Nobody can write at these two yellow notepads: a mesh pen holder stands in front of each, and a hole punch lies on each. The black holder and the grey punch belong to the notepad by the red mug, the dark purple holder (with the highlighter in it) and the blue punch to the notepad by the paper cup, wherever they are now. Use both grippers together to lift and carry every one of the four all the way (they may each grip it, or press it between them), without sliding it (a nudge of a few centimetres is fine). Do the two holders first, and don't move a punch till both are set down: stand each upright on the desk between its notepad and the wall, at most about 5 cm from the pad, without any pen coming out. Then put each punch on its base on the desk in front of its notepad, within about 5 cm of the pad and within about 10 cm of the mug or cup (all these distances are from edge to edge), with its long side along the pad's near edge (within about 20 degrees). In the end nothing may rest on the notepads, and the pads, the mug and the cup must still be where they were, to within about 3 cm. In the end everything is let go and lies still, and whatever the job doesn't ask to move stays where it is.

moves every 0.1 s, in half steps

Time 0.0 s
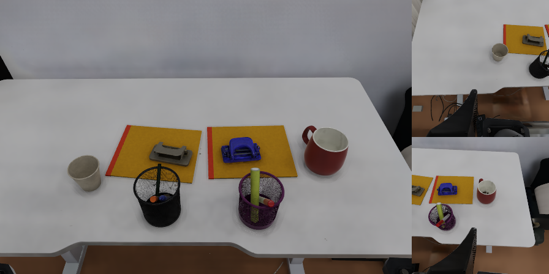C546 R575566309499567575600497504100 L419568304503573569600496500100

R480510515493486499494 L487510521493504514494
R459520527484472498494 L474518541487508527494
R425538544475452497487 L466534575482526551487
R401550554471436499489 L464544597482542566489
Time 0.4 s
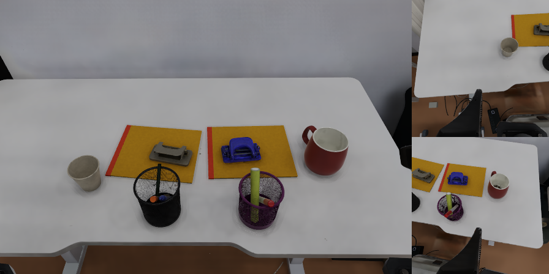C546 R568570312488575565598498521087 L415573311496578562599512492087

R386556553474432500485 L483552611486560573484
R382556548479436502489 L499554615490570571489
R384554543486444502485 L526558610496580564485
R385554541490450502489 L545562605499586556489
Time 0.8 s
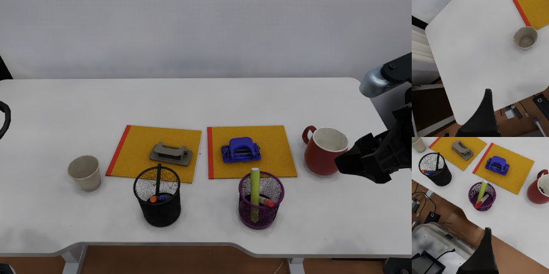C546 R549580319467583545584503555066 L415583329487580559578545456067

R384558539496454502484 L569568590499594546483
R384562539501458502488 L584574578498598538488
R380568540511460500482 L597580564496602523481
R378572541516462498487 L606584552494602511486
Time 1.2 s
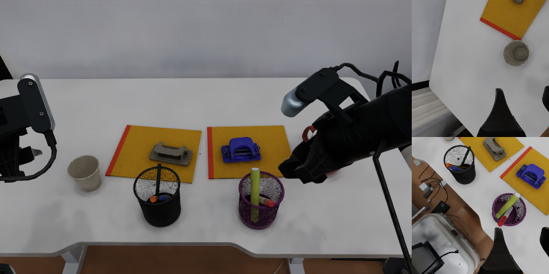C546 R530592325458584534568504574043 L427595342504580560533555423043

R377578542527464493480 L607584540492602497480
R376582544537466489486 L606586532490598487486
R380578545547468487491 L599578526490590471491
R387578542551472483500 L592570523491582463500
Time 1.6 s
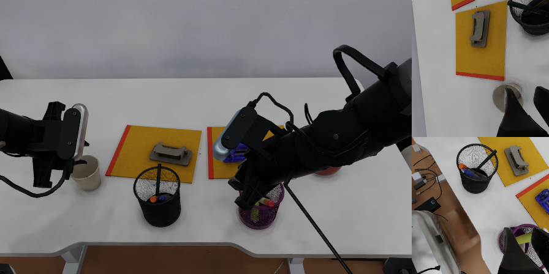C546 R510608330457582539550486585025 L443611347538583541493547412025

R406570534551476483500 L574558513494568459500
R418562527550478484500 L561550505494558459500
R437550519544482486500 L545540499496544463500
R448542515539484489500 L533532497497536467500
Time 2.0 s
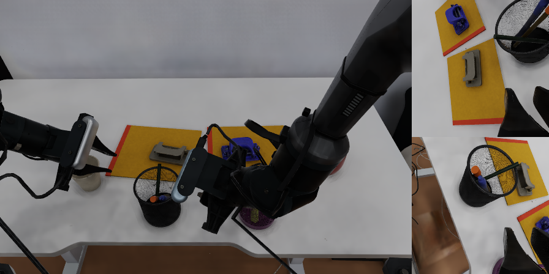C546 R498619333459575553536460584024 L452620348565573522476547415025

R469522513526492494500 L522518495500522478500
R485506511514496498500 L511506495502512488500
R492498507507500501500 L506500498500504496500
R494496507
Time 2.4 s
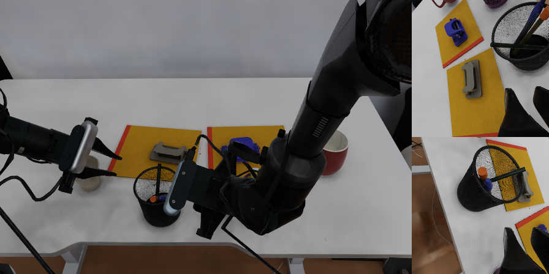C546 R495621334459572557533453582024 L454622348570569518473549417025

R495498504
R495498504 L503500497
R497498503
hold
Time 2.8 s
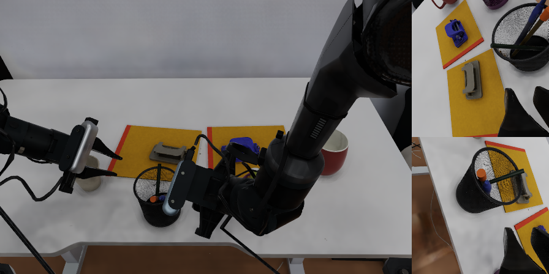C546 R495621334459571558533453582024 L454622348571568518473549417025

hold
hold
hold
R496514500504498500500 L504512498502502495500
R491528499510496503500 L509524496504502490500
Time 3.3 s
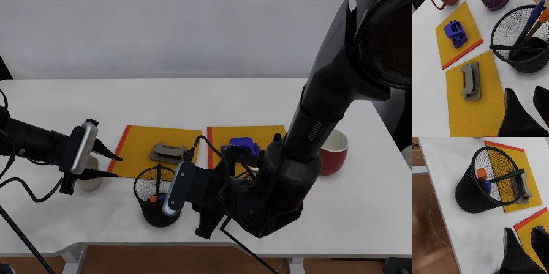C546 R495623334459570559533451581024 L455623347572567516474549417025

R487546501515494505500 L515544494511506485500
R481558501521492509500 L516558498517506482500
R474558504521492509500 L521560498521506483500
R468554507521492509500 L523558499522506485500
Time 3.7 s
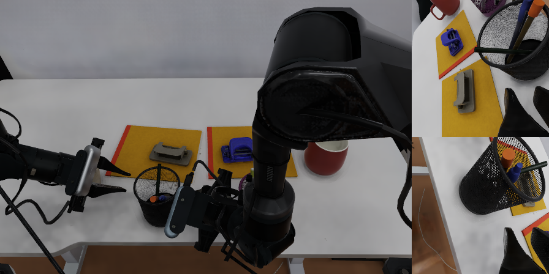C546 R493633335456562565531443576024 L458633345580558517476556421025

R461534510516494507500 L532538498517504489500
R455518512509496507500 L537522496513502495500
R460504512504498505500 L537508496508500499500
R467498509 L534502493
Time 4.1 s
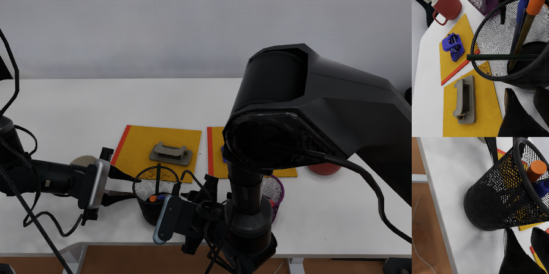C546 R487636337453557567532440573024 L463637346582554521478562425025

R483500505 L520500492
R486498502 L515498485
R485484500 L516488481497506499500
R484472498 L516476481497506499500
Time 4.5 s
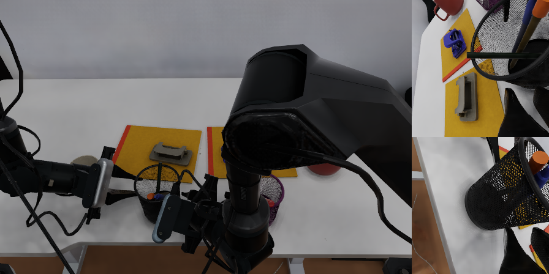C546 R487637338455558568532439573024 L463637347580555523479563425025

R484456498 L516460481497506497500
R485440500 L516448481498506496500
R485438500 L516446481498506496500
R486440497501494502500 L516450481498506496500
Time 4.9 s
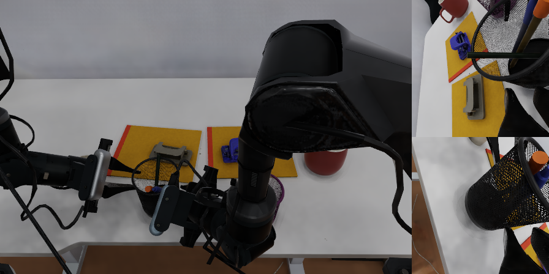C546 R487631338455558568532440573024 L463632347580555524480563425025

R484456498502494504500 L516466481498508496500
R484472498502496504500 L515478479497508497500
R484482498 L515486479497508499500
R484484498 L515488479499508498500
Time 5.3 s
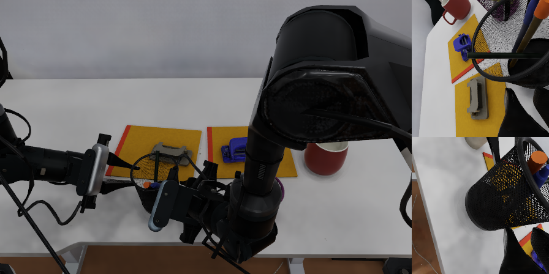C546 R487628338455558568531439573024 L463628347580555524480562424025

R484484498 L515490479499508498500
R484484498500496504500 L516492481498508496500
R484484498502496504500 L515492483498506496500
R485486500502496504500 L513492484498506496500
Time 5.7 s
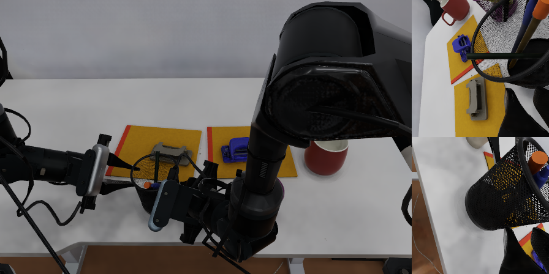C546 R487627337456559567531440574024 L463628346580555523479562425025

R486488502502496506500 L512494487
R486488502502496506500 L511494489
R486488502504496505500 L511494489
R486488502504496505500 L511494489
R486488502504496505500 L511494489
R486488502504496505500 L510494492
R484488502504496505500 L510494492
R484488502504496505500 L510494492
R484488502504496505500 L510494492
R484488502504496505500 L510494492
R484488502504496505500 L510494492
R484488502504496505500 L510494492
R484488502504498505500 L510494492
R486474514504496505500 L510482504500502496500
R488460529504494505500 L512468514500500496500
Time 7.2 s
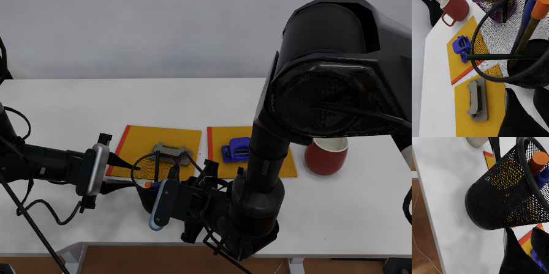C546 R487626338456560567530440574024 L463627347580555523479562425025

R497444555504492505500 L521450541500496496500
R504434574504488505500 L526440563500494496500
R518434596504484505500 L540440583498492496500
R528440610504482505500 L552446595498492496500
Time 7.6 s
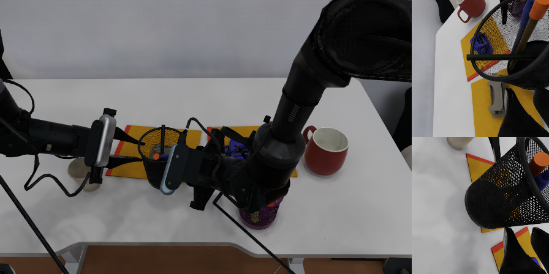C546 R491619351453560564527440576024 L467618358579555527482563424025

R540456613504482505500 L563460602498490496500
R546466613504482505500 L571472605498488496500
R548474617505484507500 L574482608500488496500
R550480616505482507500 L575490610500486496500
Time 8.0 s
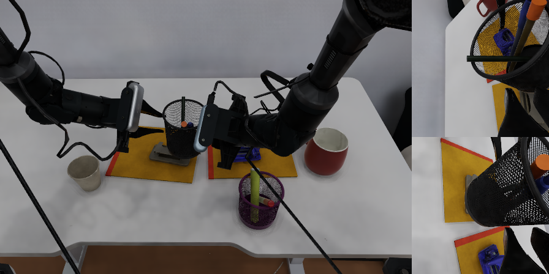C546 R502616370448561560521441578024 L477614374578555531487562423025

R548484612505482507500 L575496610500486496500
R549488610505484507500 L576498607499486498500
R548492608505484507500 L575502605499486498500
R549494605503484507500 L577502605499486498500
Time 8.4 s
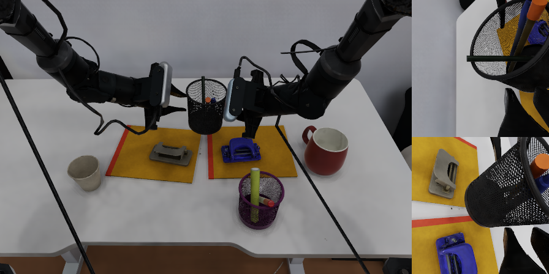C546 R514615389443560557515440578024 L488614391576554536493562422025

R551500604500484506500 L578508606499486498500
R553506604499484507500 L580512606499486498500
R554518599499484507500 L583522602501486497500
R554530595497484508500 L583528598501488497500
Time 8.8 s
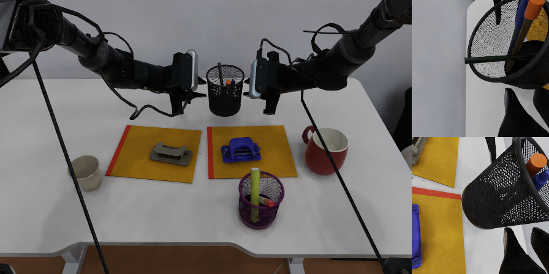C546 R526617409440559554508438578024 L500619408572555542499562421025

R545542579495486509500 L578536589501490497500
R537552565493486509500 L570540582501490497500
R522562543492488507500 L557542565501490497500
R512568530492490507500 L546542555502492495500
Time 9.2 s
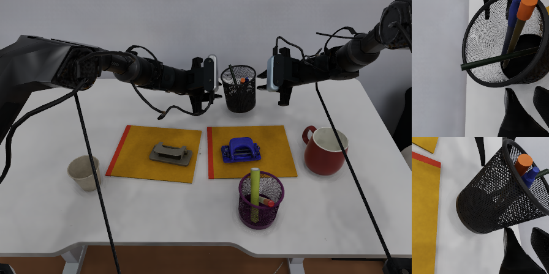C546 R535624423437558551504437577024 L509630419570556544501561421025

R497570510490494508500 L533538538502494495500
R488570496491496510500 L522534528504496494500
R482560488491498510500 L516522519505496496500
R481550486493498509500 L514510518507496495500
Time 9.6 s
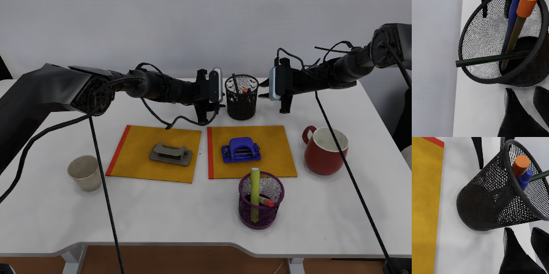C546 R537633425435558549503437578024 L511639422569557544502560420025

R484536487494498507500 L508494519506496493500
R488528486492498507500 L502488516506496493500
R492526486492498507500 L496486517504498494500
R496526484492500507500 L493488516504498494500
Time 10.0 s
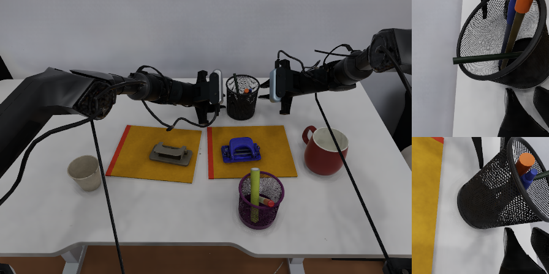C546 R537634426435557549503437577024 L512640422569556545502561421025

R498528486492500506500 L490488517504496494500
R503528486492500506500 L484490519504496494500
R511522480492502506500 L474484515504494494500
R522518476492502506500 L463480511502494495500
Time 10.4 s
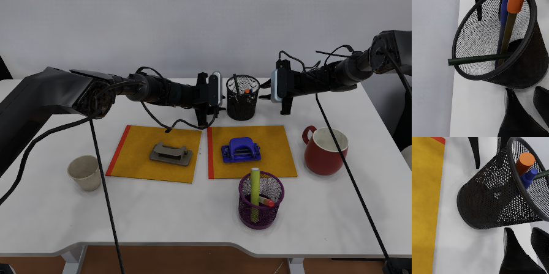C546 R537634425433557548502437578024 L512641419571556542500560420025

R528510467491502504500 L458468508505492496500
R529500466493504503500 L455454516507490495500
R527500476493506503500 L458456528507488495500
R520508485494506502500 L463464537507486495500
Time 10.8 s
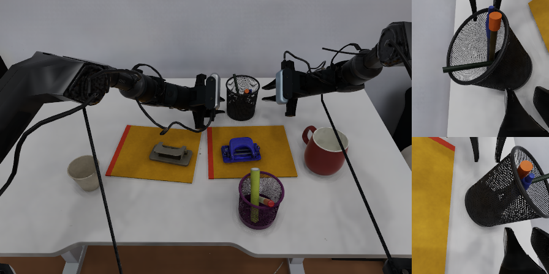C546 R539632421432557546501437578024 L511638415573556540497560420025

R515514489493508503500 L465474542505486496500
R513518490493508503500 L467480541505486496500
R514518492493508503500 L467480541505486496500
R515518494493508503500 L469480541505486496500
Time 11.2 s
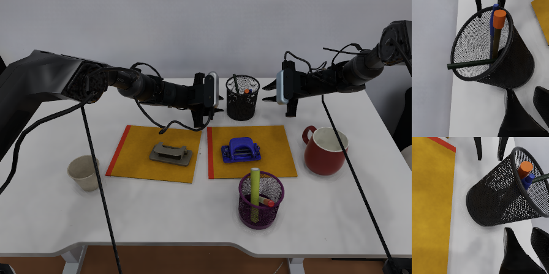C546 R539632421432557546501438578024 L510638416572556541499561420025

R511514495494506502500 L473482535504488498500
R509512496496504502500 L483486527504492498500
R505512496 L492490516
R503510497 L497494508
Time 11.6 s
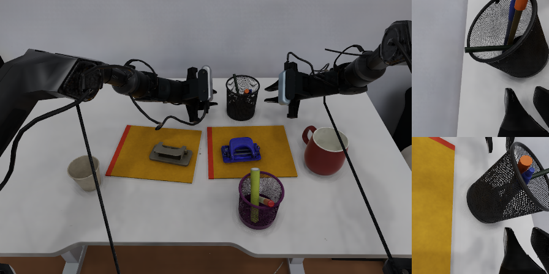C546 R541633420432557547504439579024 L506636420571554546504562421025

R501508497
R500506500
hold
hold
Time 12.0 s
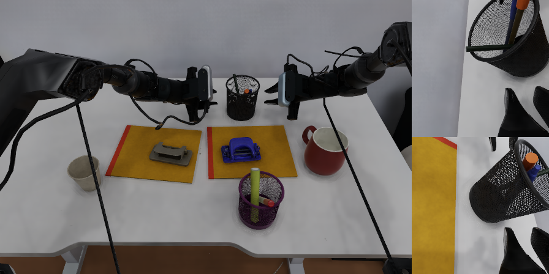C546 R541634420432557546504440580024 L506636421571554546504562421025

hold
hold
hold
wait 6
R503474492 L498474490497498499500
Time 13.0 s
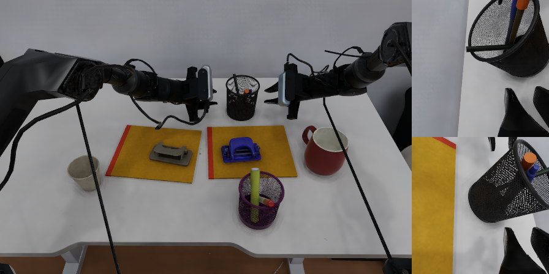C546 R541634420432557547504439579024 L506635421571554546504562421025

R507446484501502497500 L493448483
R515404472506502498500 L487408473498494494500
R519372466509502496500 L482380466499492492500
R523358456515502494500 L480368452497490488500
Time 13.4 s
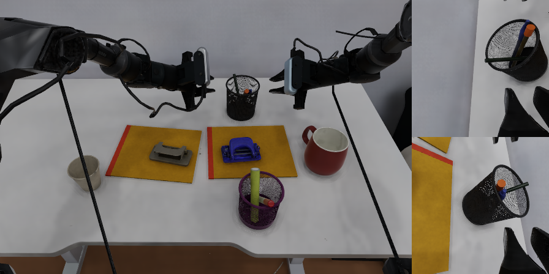C546 R543619416433557548504438578024 L503619417570552548508561421025

R521356446517500493500 L482366440496488484500
R519382419516498491500 L488390408491484478500
R515404399513496488500 L494412384486480476500
R509438380510492487500 L502446361484478476500
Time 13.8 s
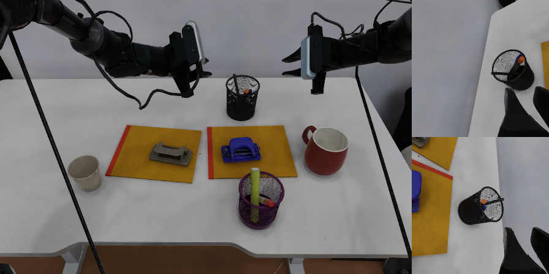C546 R545599402435556551499432573024 L501600402570548553522556420025

R506462372507492486500 L507466353483476479500
R505482368505492487500 L509484347483476485500
R503492369504490488500 L510494349485478491500
R503502369503490486500 L508504350490482497500
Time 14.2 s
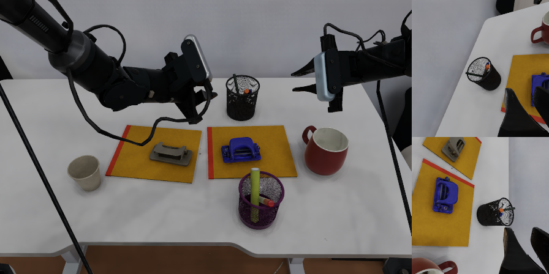C546 R545595380436560549489430571024 L503596375566549556536546418025

R503510369501490487500 L506510351492484501500
R502528372497492488500 L504528356494488511500
R502542374492492490500 L503544360494490518500
R502568393481494495500 L501570381495494526500
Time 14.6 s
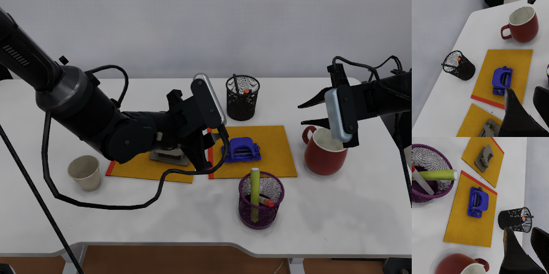C546 R545599361437564544481433571024 L505599352561555557537544418025

R502586410471496499500 L497590402495496530500
R502592430468498502500 L493598429496496532500
R502594441467498505500 L492600443496498532500
R500578452472498505500 L492584458498500527500
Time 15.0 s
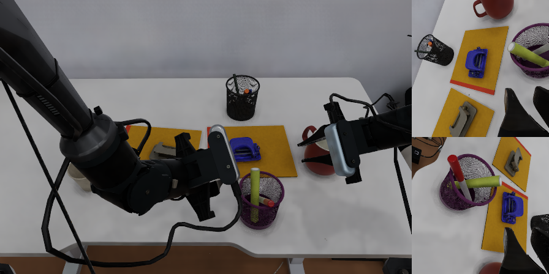C546 R546615348436570530479447582024 L505615336549567555529547416025

R501564461476498504500 L496566469501500519500
R498536475486500502500 L498538486502500510500
R499518487494500500500 L500520496502500506500
R500506494 L499508503
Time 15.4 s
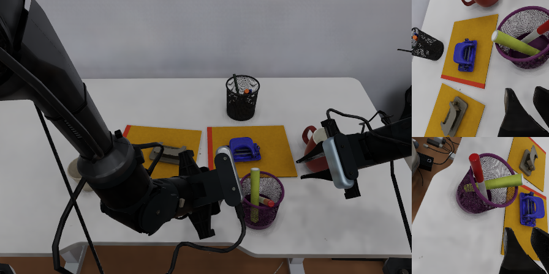C546 R546620344435572524480453586024 L505621333546570554525548416025

R500504496 L500506504
R500502496 L499508503
R500502496 L499506503
R500502496 L499506503
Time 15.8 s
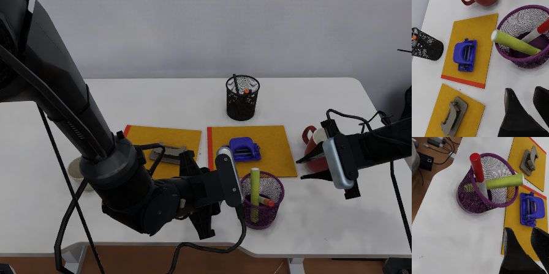C546 R546620344435572524480453586024 L505621333545571555525549416025

R500502496 L499502503
R500502496
hold
hold
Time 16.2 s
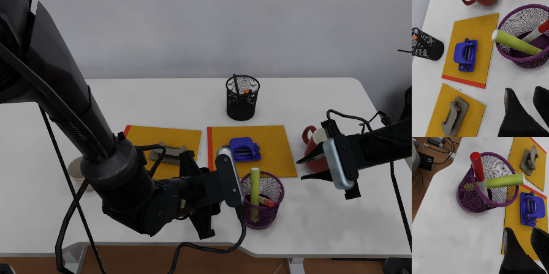C546 R546621344435572524480453586024 L505621333545570555525549417025

R497512499502500504500 L504512500506500498500
R497526499505498507500 L509522501509502496500
R491544495510496513500 L518540501514504492500
R485554495515492520500 L526554500518506491500
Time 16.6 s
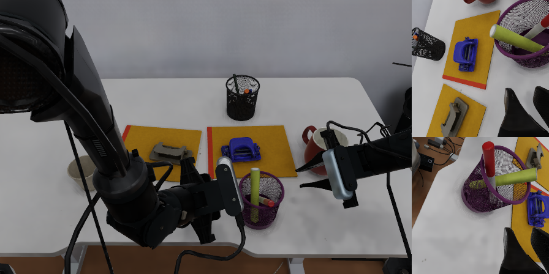C546 R546627342432570524480452586024 L505627334546566559525554420025

R478556498519492520500 L533558502521508489500
R473554502521492520500 L538558502521508489500
R464536506519496514500 L544538506515506489500
R458520504515498511500 L549520508510504492500
